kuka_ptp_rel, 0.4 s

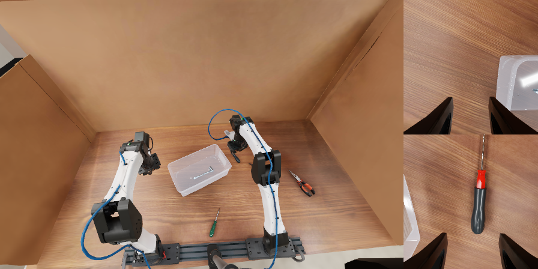R joints 9 138 129 -81 0 -15, 463 -176 82, -1 1 -100, 40 -91 -1, 49. L joints 3 95 84 -69 -1 -21, 336 271 170, 17 1 -99, 41 -91 6, 35. Camera -48 27 900, 63 -1 -78, -5 -100 -3

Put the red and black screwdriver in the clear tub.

R: PTP_REL {A1 0.04, A2 0.86, A3 1.05, A4 -0.67, A5 0.20, A6 -0.30}
R: GRIP(50.5)
L: PTP_REL {A1 0.03, A2 -0.22, A3 0.02, A4 0.06, A5 0.01, A6 0.11}
L: GRIP(36.1)
